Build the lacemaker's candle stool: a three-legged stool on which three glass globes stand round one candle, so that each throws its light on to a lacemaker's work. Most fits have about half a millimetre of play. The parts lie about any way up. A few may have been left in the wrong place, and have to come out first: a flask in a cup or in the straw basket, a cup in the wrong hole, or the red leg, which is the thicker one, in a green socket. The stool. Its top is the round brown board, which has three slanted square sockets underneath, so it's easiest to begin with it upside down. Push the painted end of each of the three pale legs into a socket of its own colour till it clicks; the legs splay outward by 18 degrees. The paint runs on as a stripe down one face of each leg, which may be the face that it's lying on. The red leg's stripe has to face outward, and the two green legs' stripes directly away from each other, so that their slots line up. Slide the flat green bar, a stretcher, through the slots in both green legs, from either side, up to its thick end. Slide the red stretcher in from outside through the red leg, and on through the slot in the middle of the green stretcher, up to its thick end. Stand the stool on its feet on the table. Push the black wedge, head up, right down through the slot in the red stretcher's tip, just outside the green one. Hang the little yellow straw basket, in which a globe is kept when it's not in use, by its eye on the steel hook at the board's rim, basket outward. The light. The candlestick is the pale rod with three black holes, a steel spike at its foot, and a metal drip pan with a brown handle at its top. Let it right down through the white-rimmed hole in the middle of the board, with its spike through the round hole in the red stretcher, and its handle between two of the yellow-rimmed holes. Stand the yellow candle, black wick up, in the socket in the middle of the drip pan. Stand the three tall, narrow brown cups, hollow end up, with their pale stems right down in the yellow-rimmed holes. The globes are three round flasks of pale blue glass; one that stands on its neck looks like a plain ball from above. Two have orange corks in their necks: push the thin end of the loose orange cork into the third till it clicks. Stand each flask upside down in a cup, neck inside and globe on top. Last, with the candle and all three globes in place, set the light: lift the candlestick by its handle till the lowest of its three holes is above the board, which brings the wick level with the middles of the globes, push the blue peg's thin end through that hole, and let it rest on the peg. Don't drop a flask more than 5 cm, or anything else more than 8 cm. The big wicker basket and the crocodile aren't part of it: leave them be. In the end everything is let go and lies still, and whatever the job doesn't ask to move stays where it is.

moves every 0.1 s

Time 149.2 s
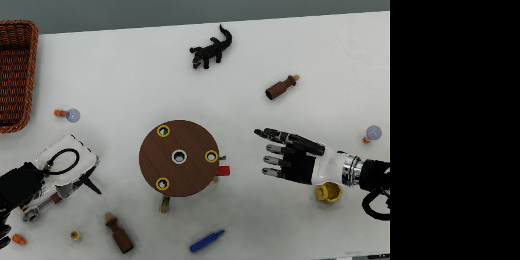C568 R522680321435459564475591532028e608634259 L439718312516598488562500578011e388626253

R452464483482501488495 L535448511502505501492
R452463484483501489500 L542446511502506500492
R452463484484501490500 L543446510502506500492
R461471487488500492500 L543446510503506501492
R469476490493498495500 L545447509502507501492
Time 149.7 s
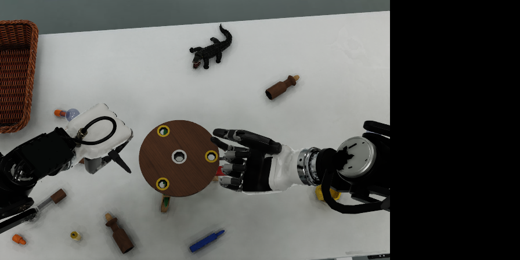C568 R501666313434494574494600502025e603627269 L459692316513598488569500573011e390616259

R484488496497499498500 L546447509502508501492
R494493500 L546447509502508501492
Re499484505 L545448508502507500492
Re498480506 L543449509502506501492
R501497503 L533460507502505501492
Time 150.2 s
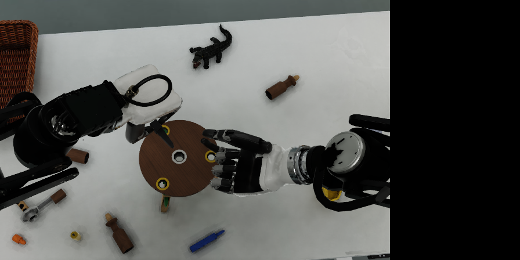C568 R498664313433496574495600501024e600621274 L480667320510599488576500565011e400607269

R500498502 L526470505502505500492
L513486502
Re499492502 L505494502
Re499492502
R501498502
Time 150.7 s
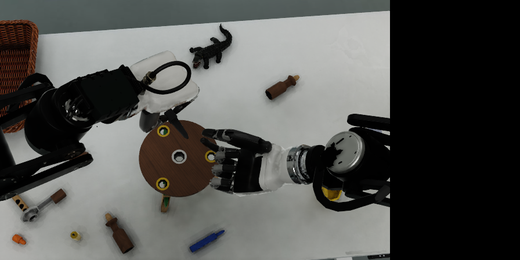C568 R498664313432496574495600501024e599618275 L485662321510599489578499562011e404604271

R501499502
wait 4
R494499502
R488499504500499499500
R484498505
R484498504e485487513
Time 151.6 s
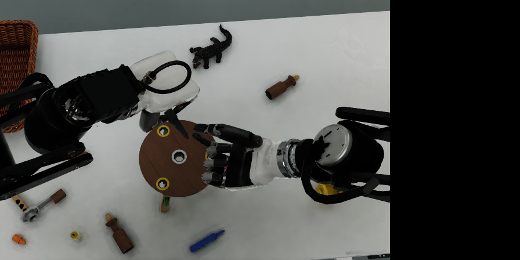C568 R494664315432497574496600501024e596618278 L485661321510599489578499562011e404604271

R487499503e486484512
R491497503
R492498502
R492499501
R492499502e489485507
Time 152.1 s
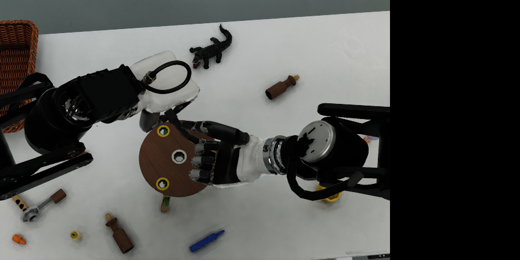C568 R490663316432496573496600501024e591615281 L485661321510599489578499562011e404604271

R494499501e489481506
R495498502502499499486
R496500502501499500486
R497501501500499500489
R498501500500500500495e494490503
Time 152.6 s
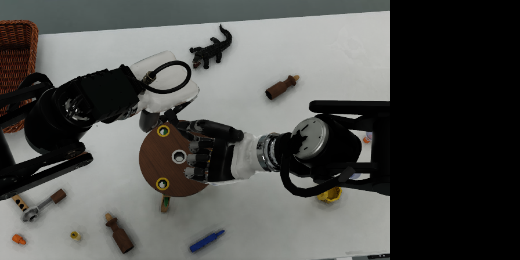C568 R488663317432496573495600501005e588610283 L485662321509599489578500562011e404604271

Re495490502
hold
hold
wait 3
L501499499501500500514
L501499499501500500513
